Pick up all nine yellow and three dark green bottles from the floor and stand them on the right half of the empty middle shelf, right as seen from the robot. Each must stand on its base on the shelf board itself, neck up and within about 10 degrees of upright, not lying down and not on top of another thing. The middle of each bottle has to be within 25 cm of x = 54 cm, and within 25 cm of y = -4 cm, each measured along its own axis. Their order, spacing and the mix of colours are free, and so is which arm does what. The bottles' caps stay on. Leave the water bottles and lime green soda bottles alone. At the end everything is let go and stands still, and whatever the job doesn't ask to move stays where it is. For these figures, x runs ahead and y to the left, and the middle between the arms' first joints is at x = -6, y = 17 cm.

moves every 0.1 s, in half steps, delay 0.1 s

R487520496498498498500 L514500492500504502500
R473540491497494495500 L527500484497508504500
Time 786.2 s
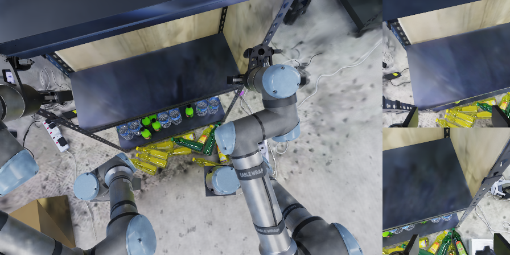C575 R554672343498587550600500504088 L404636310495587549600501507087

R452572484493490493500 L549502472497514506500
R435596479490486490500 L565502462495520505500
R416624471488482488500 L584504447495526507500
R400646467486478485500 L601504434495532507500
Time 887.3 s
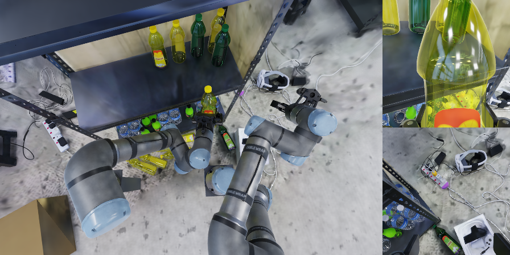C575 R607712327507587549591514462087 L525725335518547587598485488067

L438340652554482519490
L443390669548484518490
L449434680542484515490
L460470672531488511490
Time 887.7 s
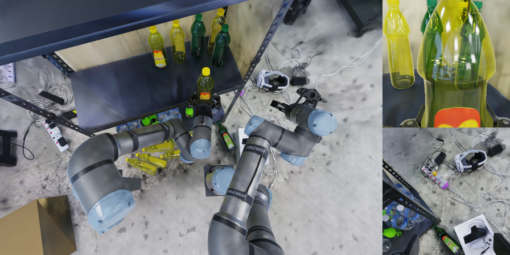C575 R607712327507587549591514462087 L519706352509528596600495492067

L470492661521492508490
L482502639513496504490
L490504620506498503490
L494502584
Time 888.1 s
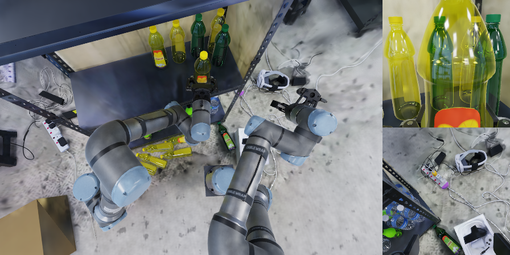C575 R607712327507587549591514462087 L516704372505519598600500495067

L495498554
L495498530
L495496515
L495496507
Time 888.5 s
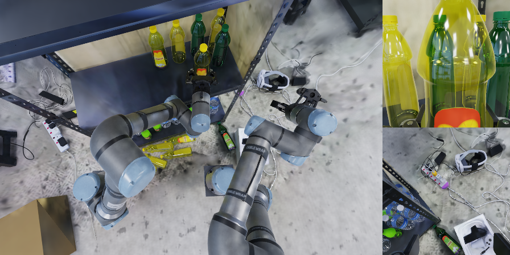C575 R607712327507587549591514462087 L516705380504518598600501496067

L495496503
L496496501
L496496499
L498496500
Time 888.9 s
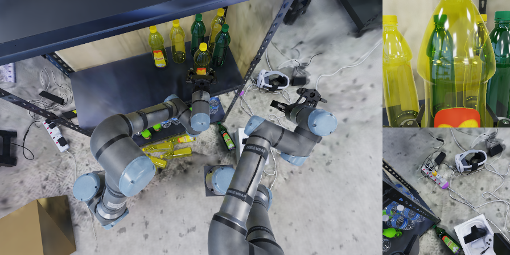C575 R607712327507587549591514462087 L516705380504518598600501496067

L498496498
hold
hold
hold
hold
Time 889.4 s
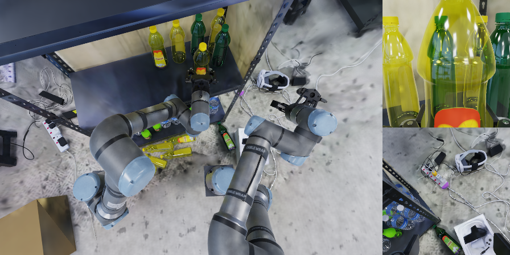C575 R607712327507587549591514462087 L515704380504518598600500496067

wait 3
L503504517
L502506535
L503508553
L503514567
L504516572
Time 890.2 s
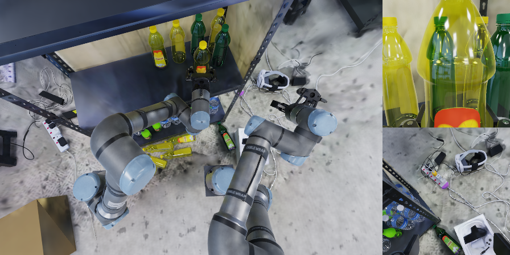C575 R607712327507587549591514462087 L516704383504518598600500496067

L504518574
L502518569
L501520565
L502522559
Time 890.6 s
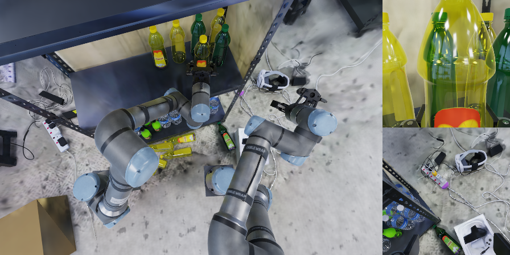C575 R607712327507587549591514462087 L516706391504518598600500496067

L501522555
L502524549
L500524545
L500524536
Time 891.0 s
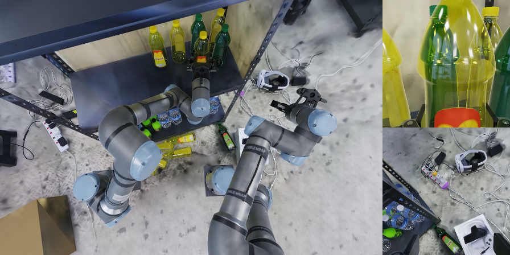C575 R607712327507587549591514462087 L516708398504518598600500496067

L501524531
L500522522
L500522514
L498516510500500500514
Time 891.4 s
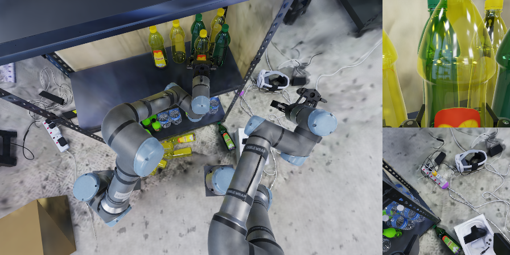C575 R607712327507587549591514462087 L517710401504518598600500496067

L499514506500500500513
L499510506500500500513
L499506504500500500513
L499504504500500500513
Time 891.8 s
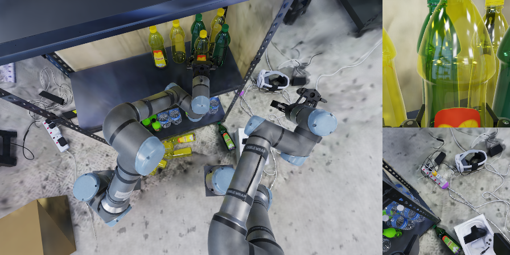C575 R607712327507587549591514462087 L517711402504518598600500496073

L497508504
L497508504
L500506502
L500506502
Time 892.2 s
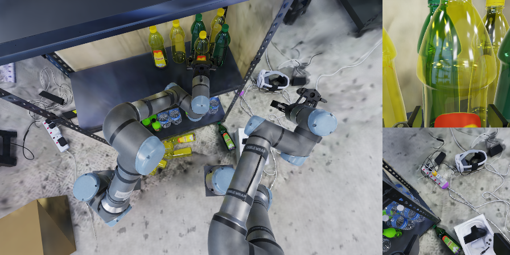C575 R607712327507587549591514462087 L516712402504518598600500496080

hold
hold
hold
hold
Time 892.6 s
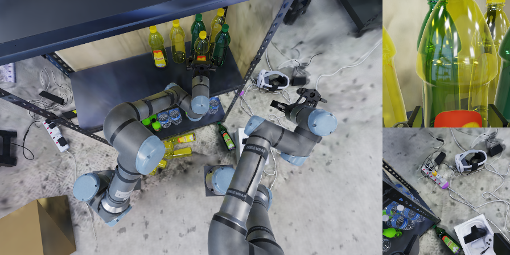C575 R607712327507587549591514462087 L516712402504518598600500496080

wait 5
L500498476
L498500451
L496496414
L496490384
L505504351492500497500
L517520328485500493500
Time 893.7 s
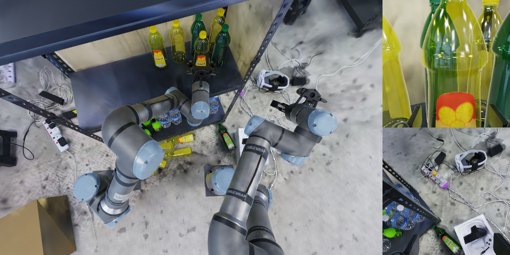C575 R607712327507587549591514462087 L516712394504518598600500496080

L533550319475500490500
L548576315468500486500
L558604325460500483500
L565624335456500482500
